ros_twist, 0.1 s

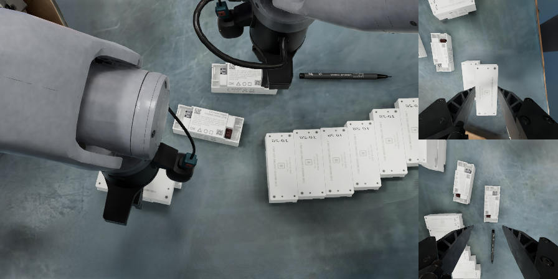R 462 -89 85, 0 0 -100, 100 0 0, 53. L 301 89 86, 0 1 -100, -98 20 0, 37. Camera 109 -6 857, 30 0 -95, 0 -100 0

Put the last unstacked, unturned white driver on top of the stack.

right_twist: {linear: {x: 0.000, y: 0.000, z: 0.000}, angular: {x: 0.00, y: 0.00, z: 0.00}}
right_gripper: {position: 0.054}
left_twist: {linear: {x: 0.094, y: -0.017, z: -0.015}, angular: {x: 0.01, y: -0.07, z: 0.10}}
left_gripper: {position: 0.025}
